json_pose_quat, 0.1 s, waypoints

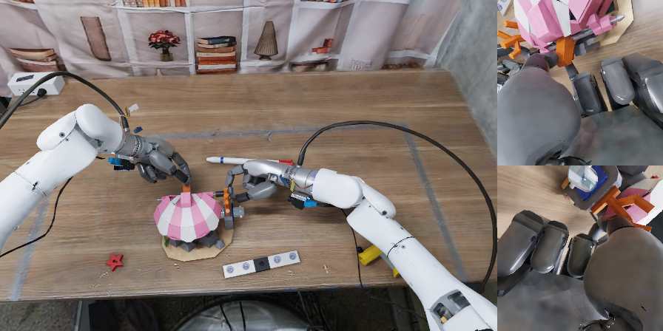R 495 4 84, -31 73 -61, -95 -27 16, 0, tips -40 -159 226, -41 -165 226, -14 -138 140, 5 -143 133, 21 -150 124. L 522 101 107, -62 -51 -60, 63 12 -76, 12, tips -61 157 217, -61 177 217, -32 150 130, -10 154 129, 2 168 110. Camera 34 -9 875, 57 -4 -82, -7 -100 0
{"right": {"position": [0.495, 0.004, 0.084], "rotation": [0.206, -0.695, 0.568, 0.389], "gripper": 0.000, "thumb": [-0.040, -0.159, 0.226], "index": [-0.041, -0.165, 0.226], "middle": [-0.014, -0.138, 0.140], "ring": [0.005, -0.143, 0.133], "little": [0.021, -0.150, 0.124]}, "left": {"position": [0.522, 0.101, 0.107], "rotation": [0.127, -0.506, -0.736, 0.432], "gripper": 0.012, "thumb": [-0.061, 0.157, 0.217], "index": [-0.061, 0.177, 0.217], "middle": [-0.032, 0.150, 0.130], "ring": [-0.010, 0.154, 0.129], "little": [0.002, 0.168, 0.110]}}

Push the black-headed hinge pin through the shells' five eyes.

{"right": {"position": [0.494, 0.010, 0.085], "rotation": [0.206, -0.695, 0.568, 0.390]}, "left": {"rotation": [0.123, -0.501, -0.740, 0.431], "gripper": 0.005}}
